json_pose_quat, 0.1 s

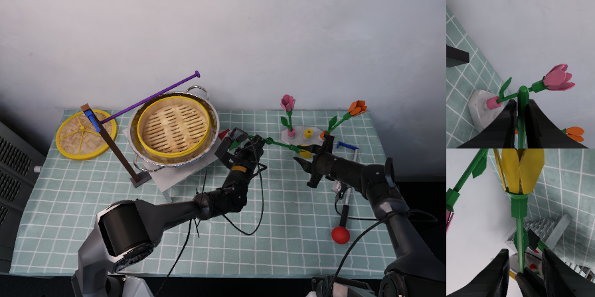R 344 -231 189, 64 50 -58, -76 27 -59, 25. L 391 -107 189, 90 -37 -24, 10 -38 92, 7. Camera -17 -15 849, 50 1 -87, 1 -100 0
{"right": {"position": [0.344, -0.231, 0.189], "rotation": [0.455, -0.603, 0.655, -0.035], "gripper": 0.025}, "left": {"position": [0.391, -0.107, 0.189], "rotation": [0.451, 0.716, 0.330, 0.418], "gripper": 0.007}}

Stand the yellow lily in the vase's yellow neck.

{"right": {"position": [0.344, -0.231, 0.188], "gripper": 0.026}, "left": {"position": [0.388, -0.106, 0.186], "rotation": [0.449, 0.718, 0.329, 0.417], "gripper": 0.000}}
